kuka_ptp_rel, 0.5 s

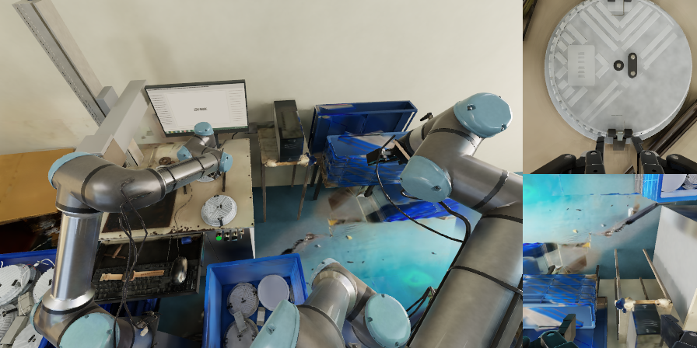R joints 44 -127 111 -94 -70 -42, 370 -448 431, 48 0 -88, 1 100 0, 87. L joints 61 -47 77 -121 -90 106, 702 150 26, 0 -1 -100, 70 -71 1, 30. Camera -69 -67 928, 65 -2 -76, -5 -100 -2

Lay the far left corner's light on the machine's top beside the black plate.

L: PTP_REL {A1 -0.04, A2 -1.51, A3 -0.98, A4 2.49, A5 0.00, A6 -0.04}
L: GRIP(29.7)
